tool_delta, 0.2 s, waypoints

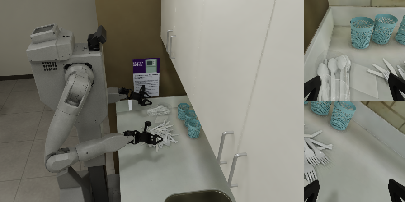R 38 1178 1294, 83 39 39, 54 -42 -73, 89. L -15 1168 1721, 92 37 12, 13 -1 -99, 90. Camera 1340, 0 56 83, 100 0 0

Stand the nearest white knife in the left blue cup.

R509489506510504482492 L502499500500500500499
